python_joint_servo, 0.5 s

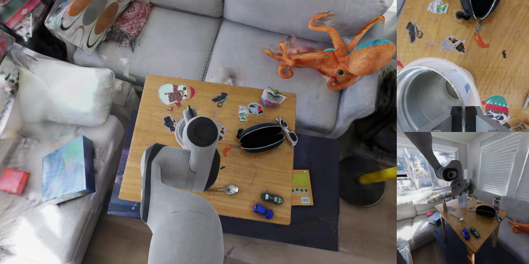R joints 12 18 -7 -127 12 155 109, 584 46 154, 18 7 -98, -92 -35 -19, 3. Camera 341 21 1028, 30 2 -95, 8 -100 0
arm.servo_j([0.201, 0.319, -0.119, -2.222, 0.211, 2.712, 1.900])
arm.gripper.move(0.003)

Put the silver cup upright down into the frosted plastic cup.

arm.servo_j([0.201, 0.314, -0.119, -2.225, 0.211, 2.712, 1.898])
arm.gripper.move(0.015)
